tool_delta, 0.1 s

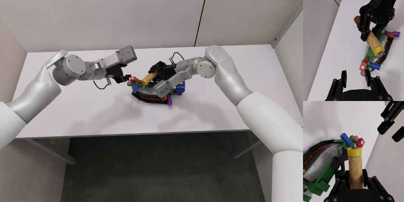R -2 690 489, -71 64 30, -48 -75 45, 25. L -105 645 474, 50 70 51, 36 36 -86, 39. Camera 867, -1 88 47, 100 1 0

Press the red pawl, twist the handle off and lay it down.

R504519487498500500475 L503499489500500500501
